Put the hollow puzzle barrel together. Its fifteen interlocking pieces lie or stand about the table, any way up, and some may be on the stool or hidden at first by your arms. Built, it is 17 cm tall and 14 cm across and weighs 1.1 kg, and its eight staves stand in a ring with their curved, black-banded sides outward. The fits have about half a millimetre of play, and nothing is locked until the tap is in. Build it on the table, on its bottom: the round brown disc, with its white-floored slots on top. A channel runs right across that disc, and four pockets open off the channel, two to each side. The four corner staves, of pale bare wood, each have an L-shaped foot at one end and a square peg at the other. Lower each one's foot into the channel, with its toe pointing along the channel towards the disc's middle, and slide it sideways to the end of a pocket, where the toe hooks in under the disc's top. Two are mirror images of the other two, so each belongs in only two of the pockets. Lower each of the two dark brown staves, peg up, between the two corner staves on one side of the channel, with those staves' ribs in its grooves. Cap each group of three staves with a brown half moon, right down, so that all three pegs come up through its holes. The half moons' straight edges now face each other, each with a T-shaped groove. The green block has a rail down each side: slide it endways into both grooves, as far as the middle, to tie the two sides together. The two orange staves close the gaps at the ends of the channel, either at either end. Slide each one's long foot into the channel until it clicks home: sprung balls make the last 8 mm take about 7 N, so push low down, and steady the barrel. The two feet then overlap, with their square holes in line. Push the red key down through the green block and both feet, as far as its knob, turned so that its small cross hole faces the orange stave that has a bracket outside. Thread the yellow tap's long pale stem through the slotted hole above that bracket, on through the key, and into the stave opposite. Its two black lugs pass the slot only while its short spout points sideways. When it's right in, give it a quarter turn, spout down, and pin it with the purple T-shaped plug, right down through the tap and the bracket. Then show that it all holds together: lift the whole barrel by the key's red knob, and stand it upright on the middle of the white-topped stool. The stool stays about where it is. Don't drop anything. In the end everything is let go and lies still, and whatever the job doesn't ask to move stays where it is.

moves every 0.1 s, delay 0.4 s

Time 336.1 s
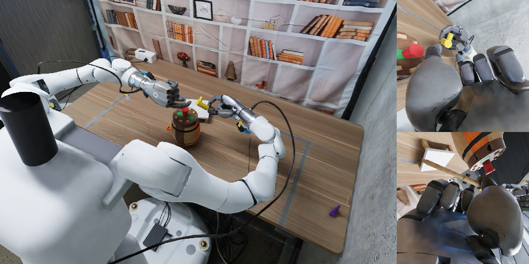C547 R514682462416553511493510401008e541658350 L490665459582532547557463426041e348643440

R498495506500500502495 L502497501500501498500
R499496505 L502497500
R500499502 L502498499e501495504
L501499499e500494503
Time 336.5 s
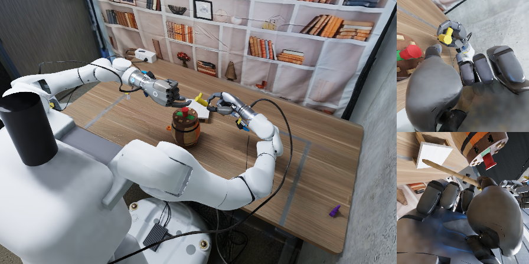C547 R513680465415551511493510401008e540658352 L491664459584531545555462426041e349643440

hold
hold
hold
hold
